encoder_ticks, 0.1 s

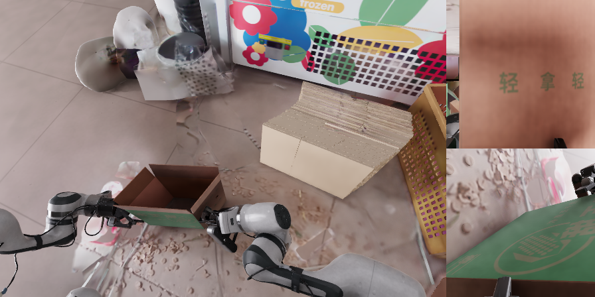R joints 88 -78 -106 -160 -69 155 -110, 364 -21 170, 8 79 -61, 40 54 74, 0. L joints 73 38 -42 -133 -41 102 -30, 393 217 155, -4 -99 -12, 100 -4 0, 78. Camera 154 -207 1097, 49 12 -87, 6 -99 -10
3045,1165,845,230,1259,3807,799,0,2879,2483,1574,538,1580,3212,1712,78

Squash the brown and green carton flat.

3056,1171,845,233,1259,3813,803,0,2889,2454,1561,503,1559,3220,1719,66
